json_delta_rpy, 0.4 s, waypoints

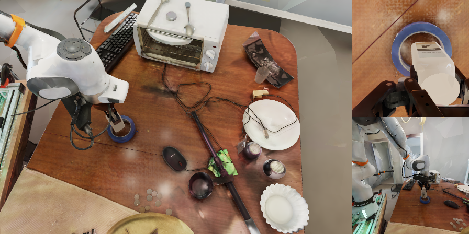R 512 14 119, 0 1 -100, -51 86 0, 43. Camera 711 -364 836, 3 45 -89, 100 -7 0

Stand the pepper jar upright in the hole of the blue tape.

{"arm": {"position": {"x": 2.0, "y": -0.7, "z": -3.7}, "rotation": {"roll": -0.1, "pitch": 0.3, "yaw": 0.0}, "grip": 0.03}}
